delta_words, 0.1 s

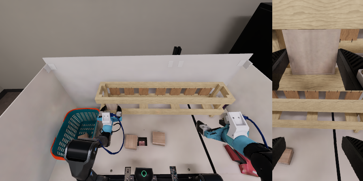R 346 514 254, -5 61 79, 100 1 5, 95. L -184 699 471, 4 5 100, 100 1 -4, 77. Camera 1009, -1 74 67, 100 2 0

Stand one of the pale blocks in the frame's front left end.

L close 35
